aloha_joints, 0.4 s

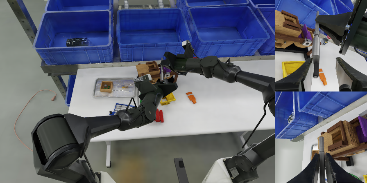R joints 22 91 -64 71 15 -18, 420 -56 225, 68 56 -47, 0 -65 -76, 8. L joints -62 87 -47 -63 -31 9, 303 -24 225, 83 -49 -28, -23 -75 62, 32. Camera -137 126 733, 62 -7 -78, -11 -99 0
[-1.074, 1.513, -0.826, -1.101, -0.548, 0.154, 0.32, 0.376, 1.592, -1.114, 1.239, 0.270, -0.310, 0.08]

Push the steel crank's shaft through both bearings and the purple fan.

[-1.074, 1.517, -0.833, -1.112, -0.598, 0.166, 0.32, 0.376, 1.592, -1.114, 1.239, 0.270, -0.310, 0.00]
